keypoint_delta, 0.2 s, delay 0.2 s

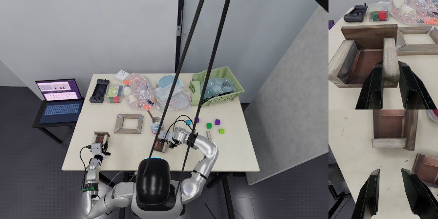R 28 946 376, -26 97 5, 23 1 97, 31. L -367 947 392, 5 30 95, 100 -1 -4, 16. Camera 1034, -1 84 55, 100 1 0

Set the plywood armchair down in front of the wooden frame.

R468501531502501507501500497 L499527500488499500514499499
